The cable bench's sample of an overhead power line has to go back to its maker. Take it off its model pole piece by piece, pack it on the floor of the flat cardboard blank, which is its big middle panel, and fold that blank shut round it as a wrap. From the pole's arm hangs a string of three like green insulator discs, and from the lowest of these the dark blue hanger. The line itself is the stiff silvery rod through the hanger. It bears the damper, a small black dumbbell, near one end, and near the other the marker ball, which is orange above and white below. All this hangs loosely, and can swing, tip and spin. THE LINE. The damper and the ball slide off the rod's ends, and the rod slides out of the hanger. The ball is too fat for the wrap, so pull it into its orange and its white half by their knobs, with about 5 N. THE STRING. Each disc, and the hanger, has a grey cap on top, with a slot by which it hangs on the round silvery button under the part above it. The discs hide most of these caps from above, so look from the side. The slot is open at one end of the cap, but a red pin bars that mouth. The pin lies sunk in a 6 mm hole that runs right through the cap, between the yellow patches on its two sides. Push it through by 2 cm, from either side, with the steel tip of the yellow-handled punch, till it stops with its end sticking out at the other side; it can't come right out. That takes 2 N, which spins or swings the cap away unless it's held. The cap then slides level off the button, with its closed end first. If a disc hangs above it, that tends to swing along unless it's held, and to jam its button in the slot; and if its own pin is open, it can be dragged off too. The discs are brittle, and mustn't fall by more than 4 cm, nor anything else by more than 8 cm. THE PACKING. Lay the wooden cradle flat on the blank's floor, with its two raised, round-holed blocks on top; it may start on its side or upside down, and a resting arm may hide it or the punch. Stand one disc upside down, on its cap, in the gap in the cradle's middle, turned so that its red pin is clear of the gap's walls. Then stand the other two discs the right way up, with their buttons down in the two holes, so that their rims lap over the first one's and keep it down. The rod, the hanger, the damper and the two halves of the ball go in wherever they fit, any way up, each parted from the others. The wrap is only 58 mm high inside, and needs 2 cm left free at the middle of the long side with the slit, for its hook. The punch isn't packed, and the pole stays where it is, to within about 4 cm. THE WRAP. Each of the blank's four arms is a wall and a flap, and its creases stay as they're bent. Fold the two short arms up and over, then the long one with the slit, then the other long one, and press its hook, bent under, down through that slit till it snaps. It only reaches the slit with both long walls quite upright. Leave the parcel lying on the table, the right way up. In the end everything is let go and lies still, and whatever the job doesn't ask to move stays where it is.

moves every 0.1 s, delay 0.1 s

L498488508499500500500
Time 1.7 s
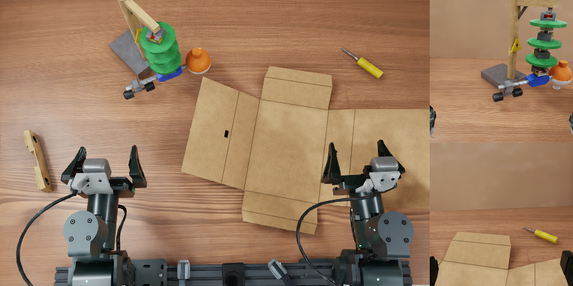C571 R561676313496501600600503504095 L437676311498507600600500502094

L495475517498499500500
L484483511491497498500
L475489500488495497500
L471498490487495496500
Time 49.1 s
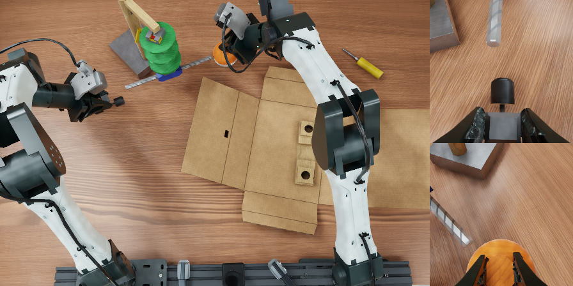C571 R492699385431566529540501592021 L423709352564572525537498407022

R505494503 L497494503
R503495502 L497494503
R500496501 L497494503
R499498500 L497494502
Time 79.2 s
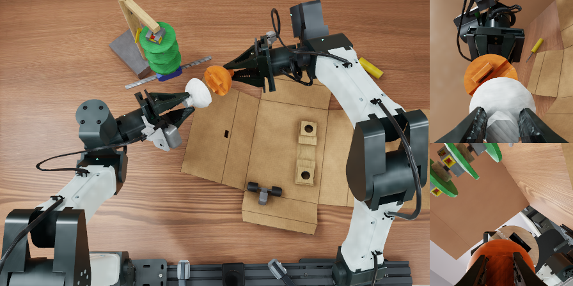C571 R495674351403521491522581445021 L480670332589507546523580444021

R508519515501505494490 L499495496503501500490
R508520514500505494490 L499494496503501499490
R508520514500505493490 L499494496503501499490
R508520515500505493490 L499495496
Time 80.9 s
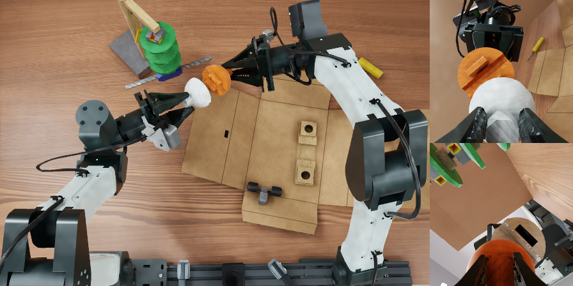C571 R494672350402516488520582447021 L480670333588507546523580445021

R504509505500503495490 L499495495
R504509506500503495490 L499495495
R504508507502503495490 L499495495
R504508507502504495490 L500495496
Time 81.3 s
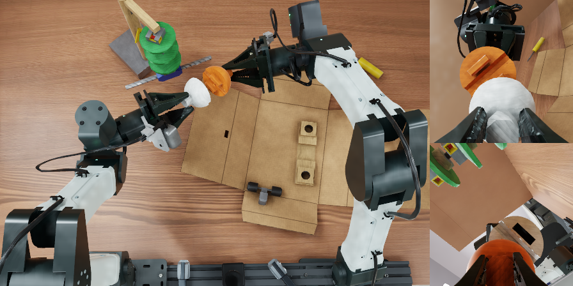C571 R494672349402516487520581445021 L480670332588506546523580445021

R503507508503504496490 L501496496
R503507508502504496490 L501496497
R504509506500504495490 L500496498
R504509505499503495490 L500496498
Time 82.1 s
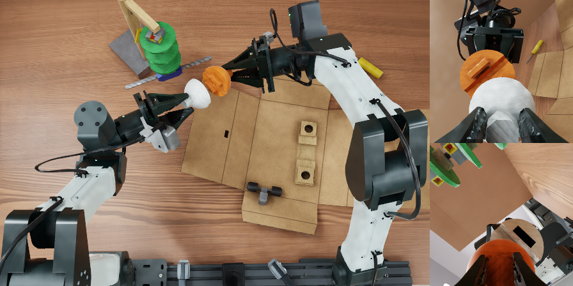C571 R494672349402516487520581444021 L480669332589506545523580445021

R503507508503504496490 L500497499
R503507508503504496490 L500497499
R504509506500504495490 L500497499
R504510504499503495490 L500497499
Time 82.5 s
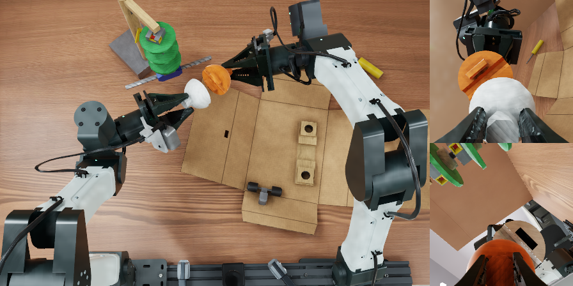C571 R494672350402516488520583447021 L480669332589506545523580445021

R504510504499503495490 L500497499
R504509505500503495490 L500498499
R504508506501503495490
R504508507501504495490
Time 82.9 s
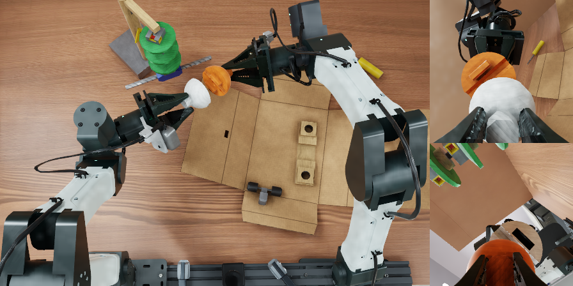C571 R494672350402516487520581445021 L480669331589505545523581445021

R504508508502504495490
R504508507502504495490
R506513511501505494490
R509523518501508490490
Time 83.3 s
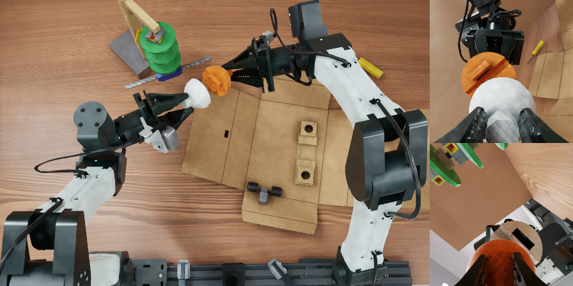C571 R494672350402516487520581446021 L480669331589505545523581445021

R511528522502509489490
R511527520501508489490
R509524517500507491490
R508522515499506492490
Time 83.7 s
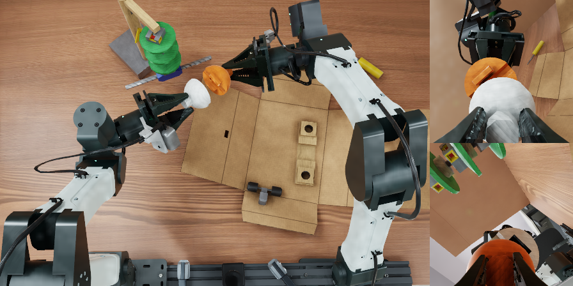C571 R494673351402519490522582447021 L480668331589505545523581445021

R508521515500506493490
R508520515500505493490
R508520514499505493490
R508520514499505493490
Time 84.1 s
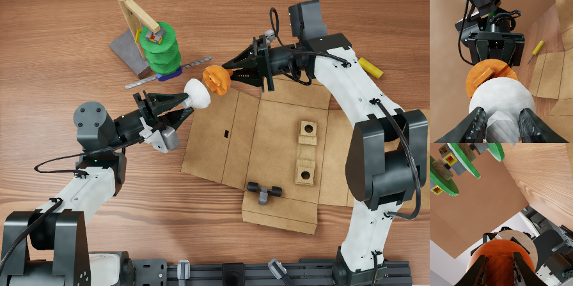C571 R494674351403520490522581446021 L480668331589505545523581445021

R508519515500505494490
R508519515501505494490
R508519515500505494490
R508519515500505494490
R508519515500505494490
R508519515500505494490
R508519515500505494490
R507517513501505494490
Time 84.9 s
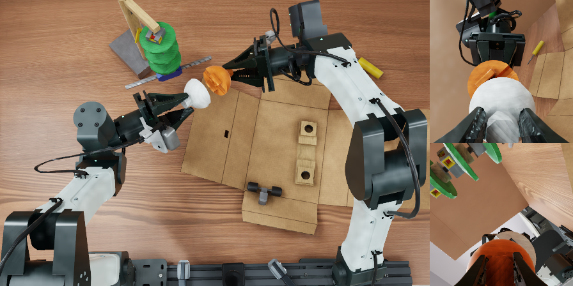C571 R494675351403521491523581446021 L480668331589505545523581445021

R505511509501503496490
R502505505501502498490
R501503503
R501502502
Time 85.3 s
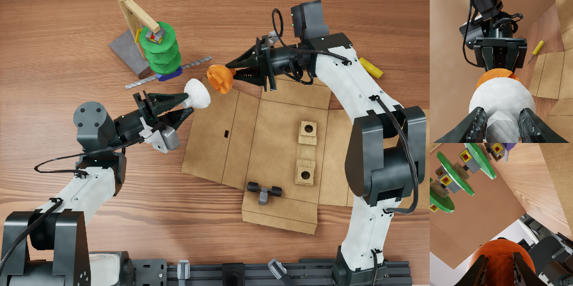C571 R496678354403525494524580445021 L480668331589505545523581445021

R501503501
R501503501
R501503501
R501502501
R501502501
R501502501
R501502501
R501502501
R501502500
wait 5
L501505486495500505490
L501511472489500510490
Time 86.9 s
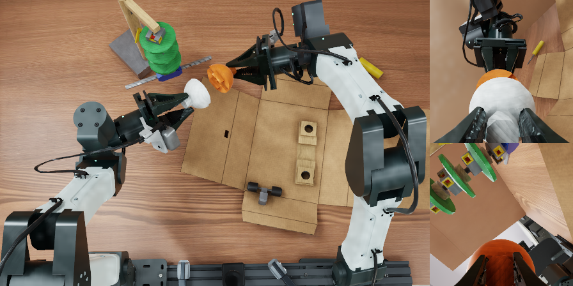C571 R496678355403526495524580446021 L480669331589507545523579443021

L502504474497500511490
L508502480502501514490
L513512482495501516490
L521511486494501518490
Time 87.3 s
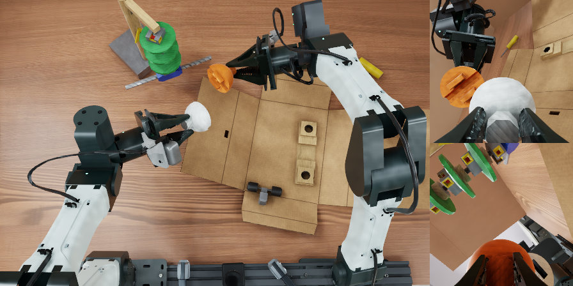C571 R496678355403526495524580445021 L480673321588521542517570430021

L526502495498501519490
L527503500496500520490
L527507500493499520490
L526509501491498520490
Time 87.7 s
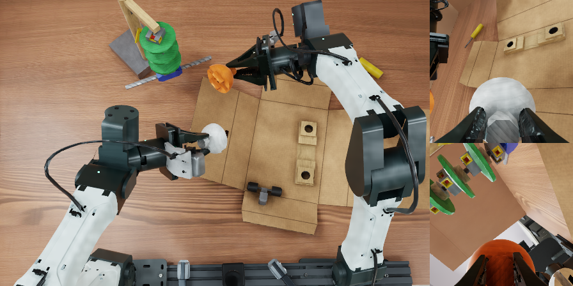C571 R496679355403526495524580445021 L489680312583546532500557418021

L526513501489498519490
L527513500487497519490
L528513499487497518490
L529512498487497518490
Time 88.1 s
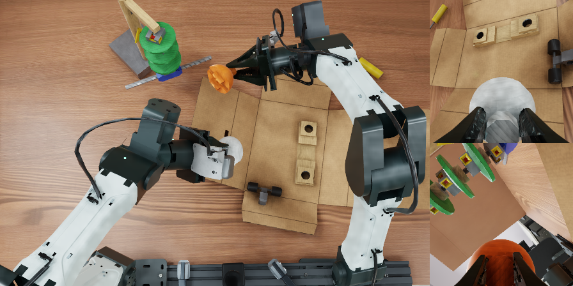C571 R496679355403526495524580445021 L498685308572566520487541410021

L529512497486497518490
L533512501486497518490
L538512506486497517490
L541513513488497515490
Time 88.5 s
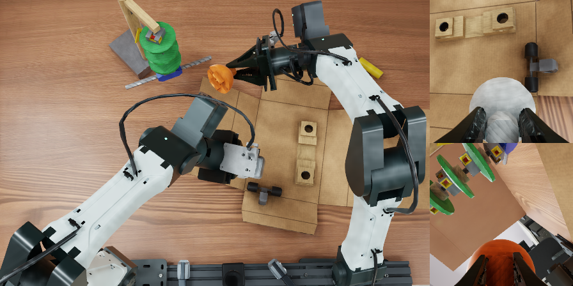C571 R496679355403526495524580445021 L508691304557582505481520404021

L539513515491497512490
L534512515493498509490
L523508510496499506490
L515510507498500504490
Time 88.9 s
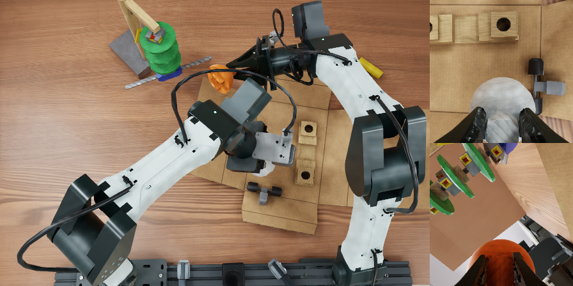C571 R496679355403526495524580445021 L518695308545589496481505402021

L509513503
L508515502
L508516501
L506517499
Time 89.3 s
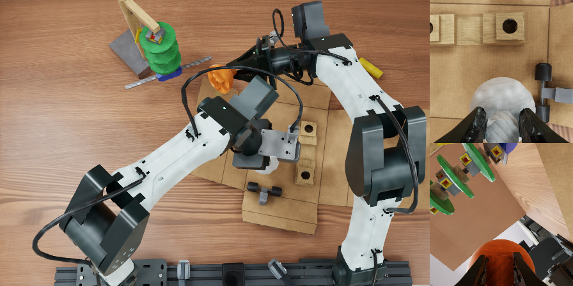C571 R496679355403526495524580445021 L520698310545589496482504402021

L504519497498501503490
L503521496497501504490
L503521496497501504490
L503520496498502503490
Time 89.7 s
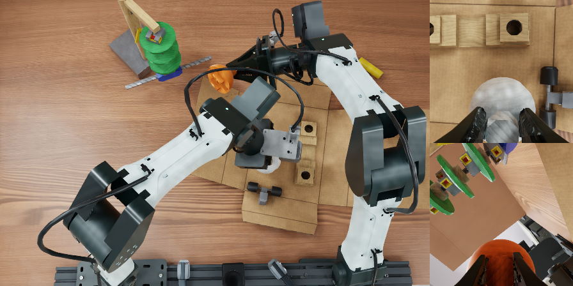C571 R496679355403526495524580445021 L521700310545589496483504402021

L502517496498502503490
L501514495498502503490
L501512495499502503490
L502512495499502503490
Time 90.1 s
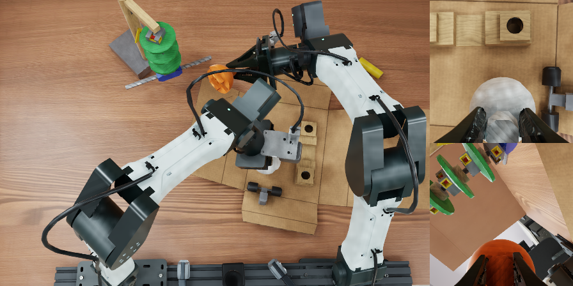C571 R496679355403526495524580445021 L521702310544589496483504402021

L502511496499502503490
L502511496499502503490
L502510496499502503490
L502511496499502502490
L502510496499502502490
L502510496499502503490
L502510496498502503490
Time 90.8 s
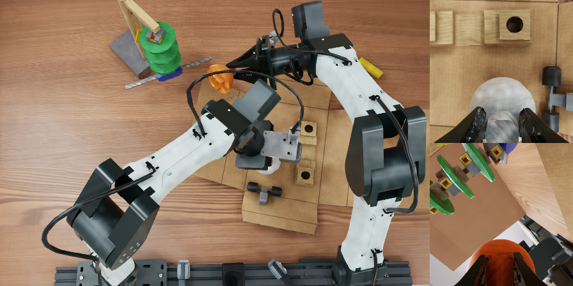C571 R496679355403526495524580445021 L521702310544590496483504402021

L502510496499502503490
L502510496499502503490
L502510496499502502490
L502510496499502502490
L502516496498502503490
L502522496498502503490
L502526495498502503490
L501525494498502503490
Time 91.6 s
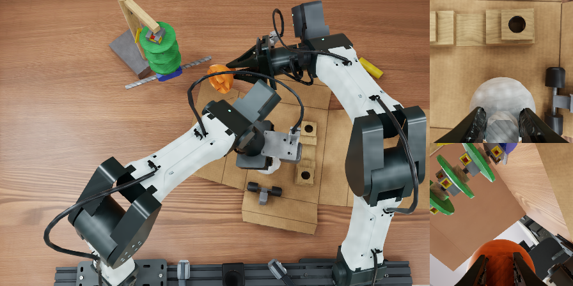C571 R496679355403526495524580445021 L522704311545589496483505402021

L501522494498502503490
L501520495498502503490
L501520494498502503490
L501521494498502503490
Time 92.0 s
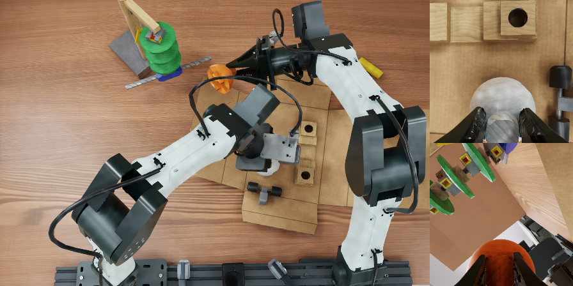C571 R496679355403526495524580445021 L522708311544590496483504402021

L501521494498502503490
L501517494498502503490
L501515494498502503490
L502512494499502502490
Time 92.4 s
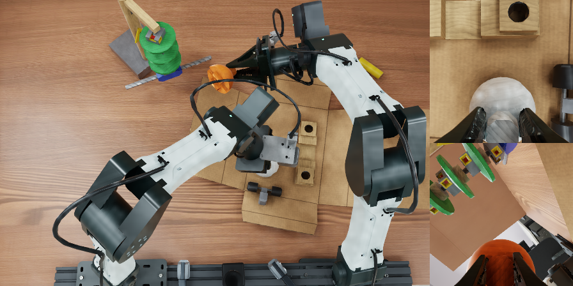C571 R496679355403526495524580445021 L521710311544590496483504402021

L502512494499502502490
L501512494498501503490
L501510495498501503490
L502510495498502503490
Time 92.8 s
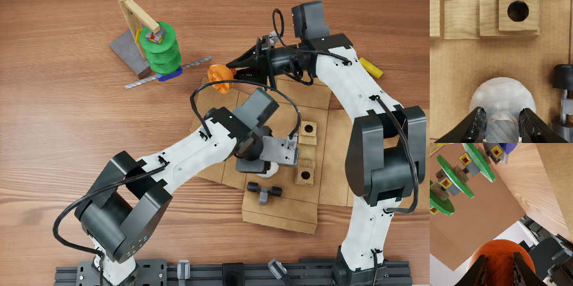C571 R496679355403526495524580445021 L522711311544590496483504402021

L502510495499502502490
L502510495499502502490
L501510495498502503490
L501510495498502503490
L502510495499502502490
L502510495499502503490
L501510495498502503490
L501510495498502503490
L502513493498502503490
L502516492497503504490
L502519490496503504490
L502517491497503504490
L502513492498502503490
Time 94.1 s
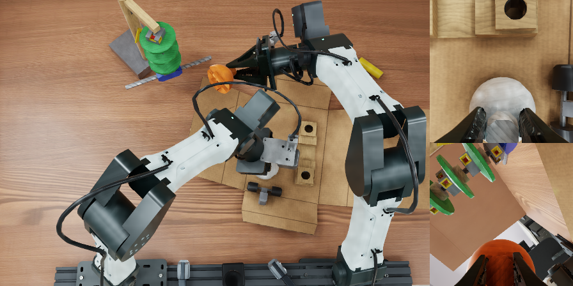C571 R496679355403526495524580445021 L522713310543590495482503402021

L502512493498502503490
L502512493498502503490
L502511493498502503490
L501507496499502502490
L501502498500501501490
L501502498
L501503498
L501503497
L502503497
L502503497
L502503497
L501503497
L501503497
L501503498
L501503498
L501503498
L501503498
L501503498
L501503498500501501530
L501502498500501501530
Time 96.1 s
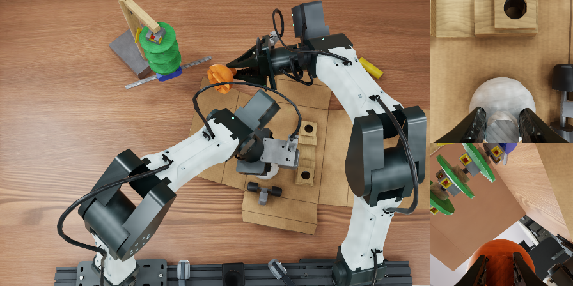C571 R496679355403526495524580445021 L522713310543590495482503402025

L501502498500501501523
L500502499
L500502500
L500502500
L500502500
hold
L500502500
hold
L500489499
L500477499
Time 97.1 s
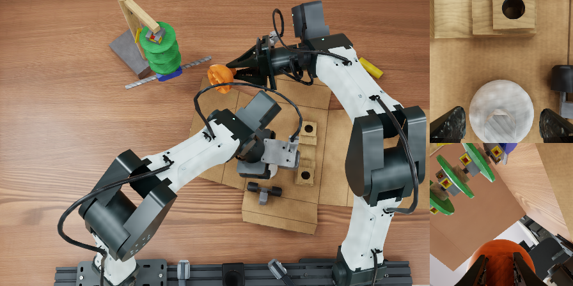C571 R496679355403526495524580445021 L521713309542591494482502402051

R504502497505501493490 L504463503
R508505493509502486490 L508452507504501496500
R510504492513502483490 L495453507505499492500
R510497493517502484490 L481456506507497488500
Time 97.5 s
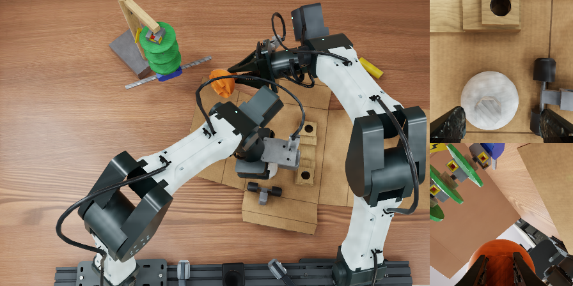C571 R498682353406533495530577444021 L520707307538592490482497402051

R509495494517501485490 L468461502505495486500
R507496495512501488490 L472473501503496489500
R507499494511501487490 L472480503502497489500
R507500492511501486490 L470483506501497487500
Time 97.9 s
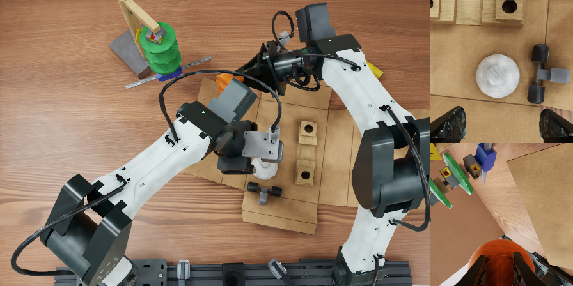C571 R501682352411545502538579452021 L512698309546589497488503401051

R507499491512501485490 L462481509502496485500
R503496492510500489490 L476481506503498487500
R503497492510499489490 L479484508503499487500
R503499491510500487490 L477488513503498486500
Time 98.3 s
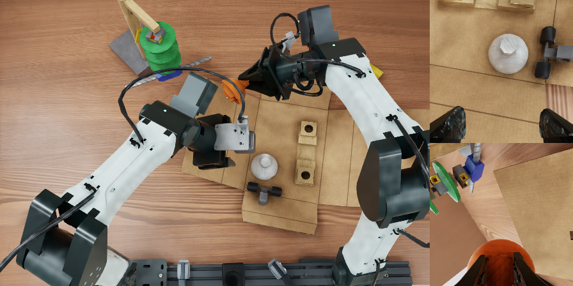C571 R504684351418556508548577457021 L501695312555583501496505400051

R505499490511500486490 L468490519502496484500
R503496491510500488490 L476489513503498486500
R504496493511500488490 L478487513504499486500
R505498492511500487490 L476488515504498485500
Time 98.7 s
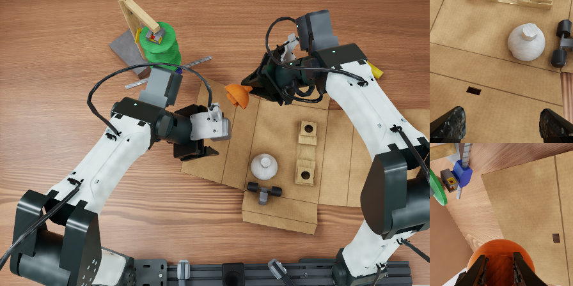C571 R507685348425565513556573462021 L491694319563577506504505400051

R505499492512500485490 L469489520504496484500
R504497494511500488490 L476492514503498486500
R505497495511500488490 L477495513502499486500
R506498494511501487490 L475494515503498485500
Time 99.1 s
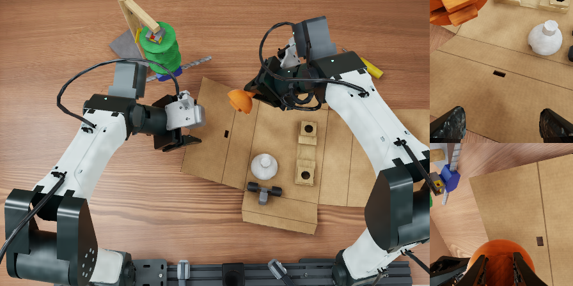C571 R509687346433572519565568466021 L481692325571569513511507401051

R506498493512501485490 L469493521503496484500
R505496495510500488490 L477490517504498486500
R506496496511501488490 L478487519505498486500
R507498495511501487490 L475484523506497485500
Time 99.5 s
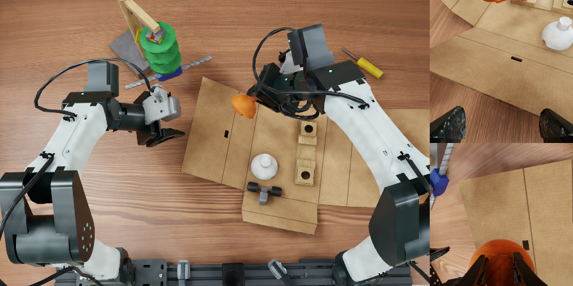C571 R511687344442578525572563470021 L471694330578561516518503402051

R507499493511501485490 L467484528507495484500
R506497495510501487490 L475486522507497486500
R508497496511501487490 L477486523507497486500
R509498496512502486490 L475487527507496486500
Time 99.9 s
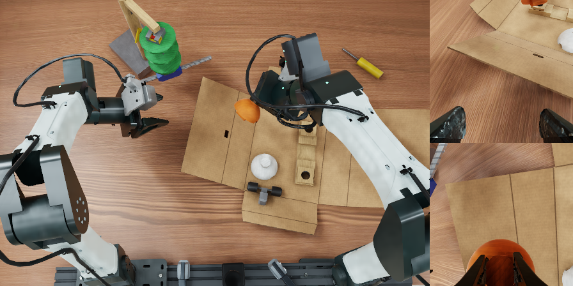C571 R513689342452582532579556474021 L462693338583551522525502403051

R510498494513502484490 L469488532507494485500
R508496496510501488490 L477489523506496488500
R509496497510502487490 L482492525506496488519
R509497497511502486490 L483495532506496488519
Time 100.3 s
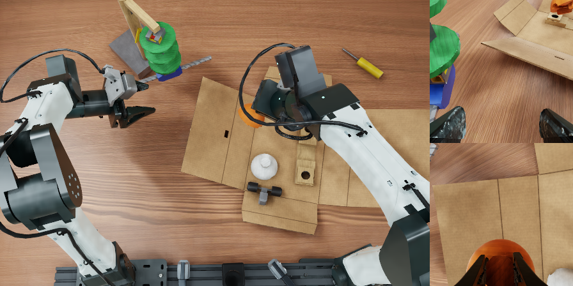C571 R515689340462584539584548477021 L454693345586542528531501405056

R509498494512502485490 L479500538505495486509
R508496496510501488490 L482498528502495488500
R512496496512502485490 L494499528502495489510
R513497495515503482490 L503499534503496489510
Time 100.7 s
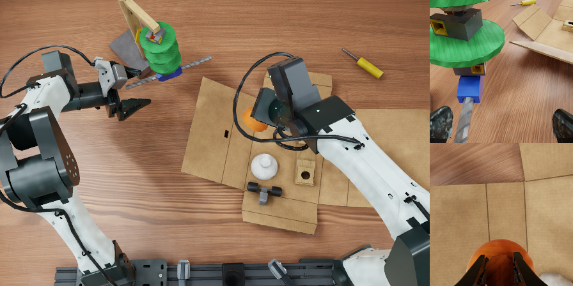C571 R517691338473585546589540480021 L449696356588534534535504406072

R511497494513503484490 L507500523496497488500
R514497495514504482490 L508503506489498488500
R517497495515505480490 L505499499491499492500
R519498492517505477490 L502497497494500494500
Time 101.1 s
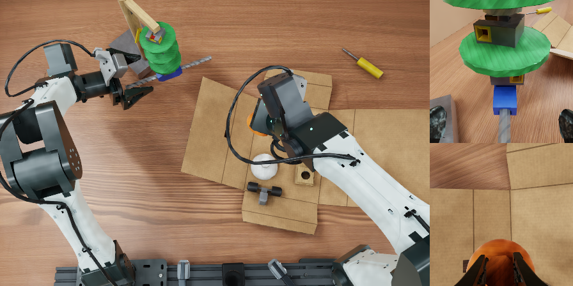C571 R519692336484582554594530482021 L449697364588528539538507408079

R521496492518505476490 L502497496496501495500
R521498493518506476490 L501496497499501496500
R521500493518506477490 L501495499500501496500
R518504496514505482490 L501496499500501496500
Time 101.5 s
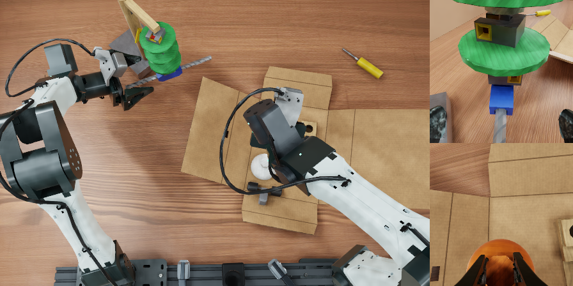C571 R523694333501575566598513483021 L449697364588528538539501408079

R515506498510504488490 L501496499500501496500
R510505501507503492490 L501496499500501497500
R506505500504502494490 L501496499501501497500
R503506499503501495490 L501496499501501497500
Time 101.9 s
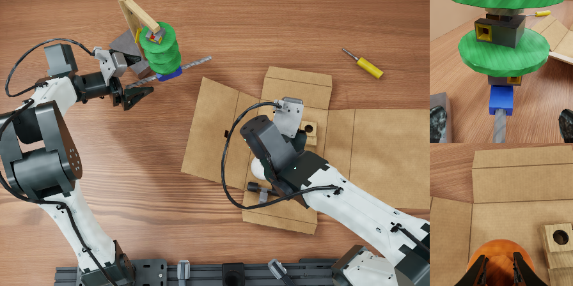C571 R526697332511568573598504481021 L449697364588528538539501408079

R502508499502501495490 L501496499501501497500
R502510498501501495490 L501496499501501497500
R502509499502501495490 L501496499500501497500
R501508499502501496490 L501496499500501497500
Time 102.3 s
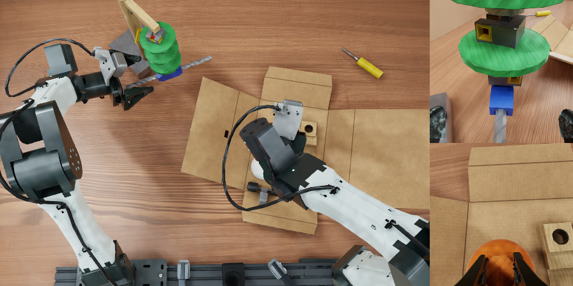C571 R527700332513567573598503480021 L449697364588528538539501408079

R501505499502500496490 L501496499501501497500
R501502499501500496490 L501496499501501497500
R501500499501500496490 L501496499500501497500
R501500499501500496490 L501496499500501497500
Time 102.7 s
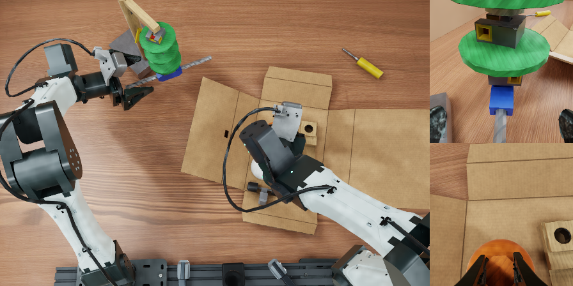C571 R527702332513566574598503480021 L449697364588528538539501408079

R501500499501500496490 L501496499500501497500
R501500499501501496490 L501496499500501497500
R501500499501501496490 L501496499501501497500
R501500499501501496490 L501496499501501497500
R501499499502500496490 L501496499500501497500
R500499499502500497490 L501496499500501497500
R501499499501500497490 L501496499501501497500
L501496499501501497500
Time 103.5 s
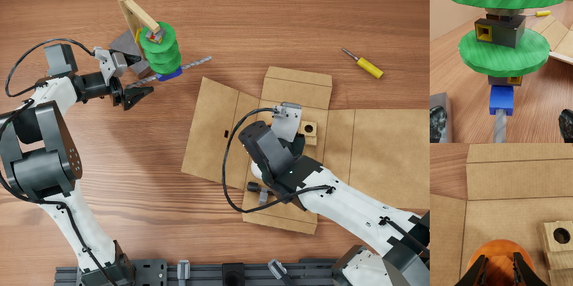C571 R527702332514566574598501480021 L449697364588528538539501408079

L501496499500501497500
R500506500 L501496499500501497500
R500512500 L501496499501501497500
R500516500 L501496499501501497500
R501515499 L501496499500501497500
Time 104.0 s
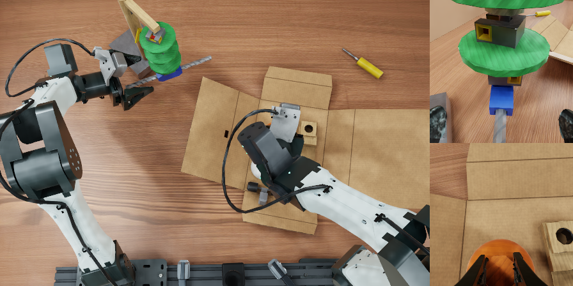C571 R527704332514565574598501480021 L449697364588528538539501408079

R501511500 L501496499500501497500
R501509500 L501496499501501497500
R501509499 L501496499501501497500
R501510499 L501496499500501497500
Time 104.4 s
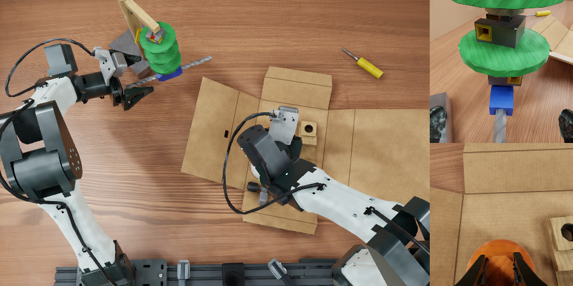C571 R527707332514565574598501480021 L449697364588528538539501408079

R501510499 L501496499500501497500
R501507499 L501496499501501497500
R501504500 L501496499501501497500
L501496499500501497500
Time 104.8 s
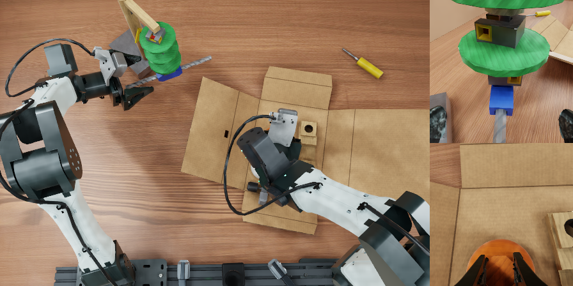C571 R527710332515566574598500480021 L449697364588528538539501408079

L501496499500501497500
L501496499501501497500
L501496499501501497500
L501496499500501497500
